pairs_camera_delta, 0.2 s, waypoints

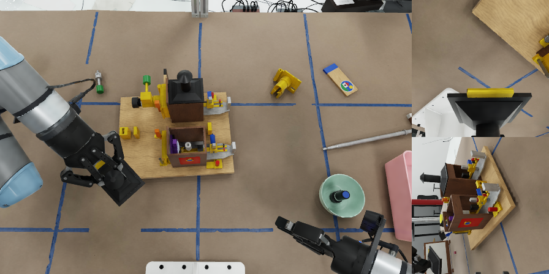R 172 195 592, -78 -29 56, 36 52 77, 27. L -193 91 569, 45 69 57, 72 -66 24, 27. Camera 796, 1 -35 -94

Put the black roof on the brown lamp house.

R: position x=+0 y=+0 z=-1 rotation rx=-0.2 ry=+0.0 rz=+0.1 grip=+1 | L: position x=+84 y=-44 z=+10 rotation rx=+0.1 ry=-1.7 rz=-21.7 grip=-27
